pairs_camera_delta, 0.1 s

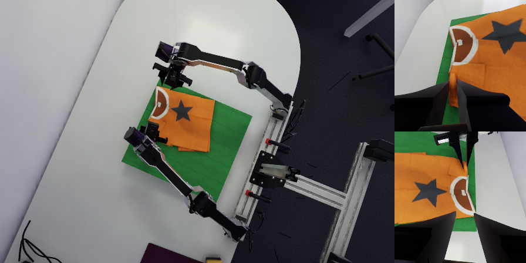R -130 -196 1082, -41 42 81, -89 -38 -25, 36. L -214 -21 1122, -13 -49 86, 91 29 30, 12. Camera 1222, 1 -10 -100

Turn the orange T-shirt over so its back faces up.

R: position x=-9 y=+2 z=+5 rotation rx=+0.5 ry=+0.8 rz=-2.1 grip=-1 | L: position x=+0 y=+0 z=+0 grip=-12
